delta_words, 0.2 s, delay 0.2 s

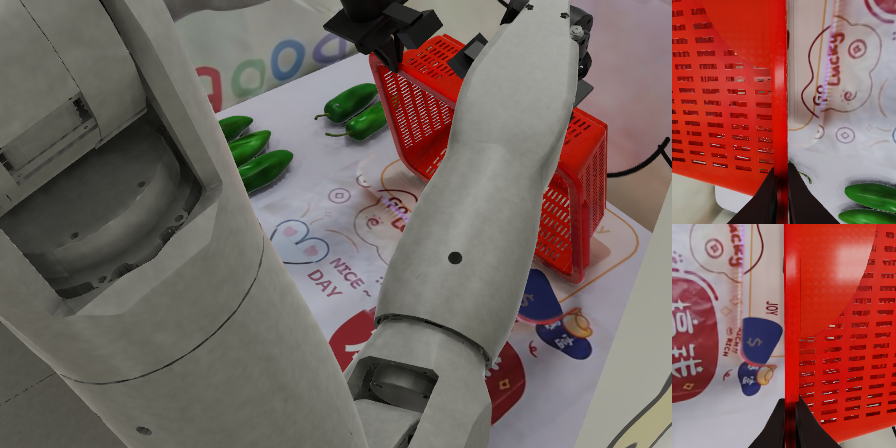R 217 608 751, 12 93 35, 71 -33 62, 6. L 72 610 918, 36 93 9, -71 33 -62, 6. Base. Head 0 61. Camera 870, 0 70 72, 100 0 0

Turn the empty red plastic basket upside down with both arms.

R left 4 down 1 near 4 tipaway 2 tipright 2 close 6 L left 5 down 1 near 4 tipaway 2 tipright 2 close 6 B500500500 E500500
